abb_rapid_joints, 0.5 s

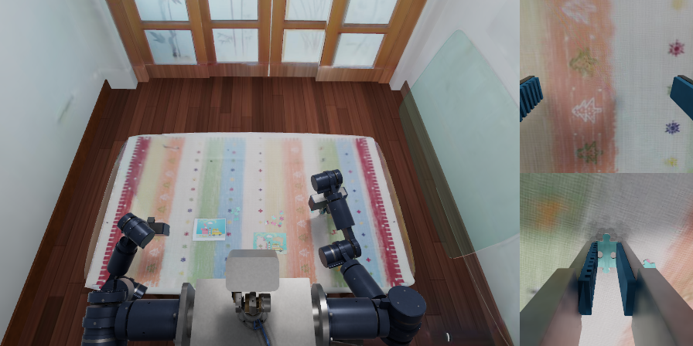R joints 154 -106 83 41 -1 -106 1, 523 -327 32, 0 0 -100, -28 96 0, 14. L joints -106 -77 117 -135 -17 128 -36, 383 415 107, 26 -2 -97, -3 -100 2, 92. Camera -124 -4 1357, 55 -2 -84, -1 -100 1
T_ROB_R: MoveAbsJ [154.2,-106.0,83.1,40.9,-0.7,-106.1,1.1], vmax, fine, tool0;
T_ROB_R: g_MoveTo 13.6;
T_ROB_L: MoveAbsJ [-106.2,-77.1,116.8,-134.8,-17.0,128.1,-36.2], vmax, fine, tool0;
T_ROB_L: g_MoveTo 91.8;

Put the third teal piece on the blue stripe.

T_ROB_R: MoveAbsJ [151.5,-107.9,68.5,41.9,1.0,-95.6,8.5], vmax, fine, tool0;
T_ROB_R: g_MoveTo 11.1;
T_ROB_L: g_MoveTo 91.7;
